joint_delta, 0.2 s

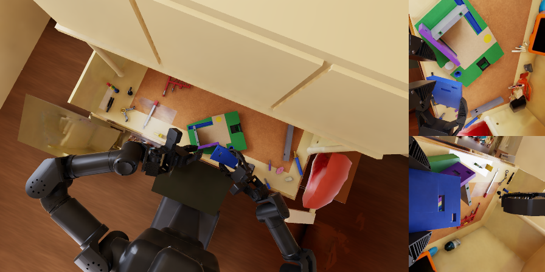R joints -39 -59 54 -117 -19 6 24, 468 -36 149, 41 84 -35, 81 -16 57, 86. L joints -113 67 -107 -128 152 22 40, 438 83 226, 44 -53 -73, -23 -85 48, 30. Camera 413 46 1126, 11 4 -99, 38 -93 0

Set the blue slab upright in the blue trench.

R505504511505533460499460 L505513499516471541444501
